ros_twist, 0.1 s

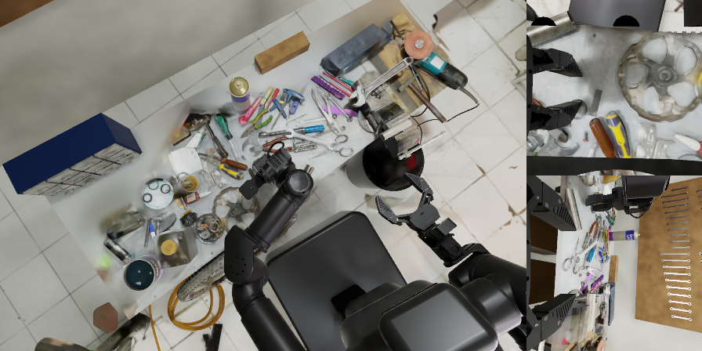R 268 -241 155, 95 13 -28, 15 -99 3, 108. L 487 67 17, 2 0 -100, 97 22 2, 49. Camera 397 134 1110, 8 -5 -100, -49 -87 0

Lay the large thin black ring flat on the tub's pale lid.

right_twist: {linear: {x: 0.000, y: 0.000, z: 0.000}, angular: {x: 0.00, y: 0.00, z: 0.00}}
right_gripper: {position: 0.108}
left_twist: {linear: {x: 0.053, y: 0.010, z: 0.027}, angular: {x: 0.00, y: 0.00, z: 0.00}}
left_gripper: {position: 0.049}
